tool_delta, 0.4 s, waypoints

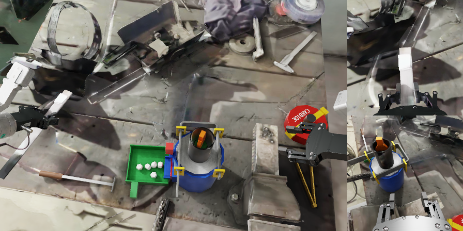R 247 607 258, -73 57 37, 46 0 89, 48. L -338 740 392, 30 75 59, 89 0 -46, 23. Camera 879, 0 89 46, 100 0 0

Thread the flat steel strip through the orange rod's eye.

R500500500500500500501 L535543491491501510477
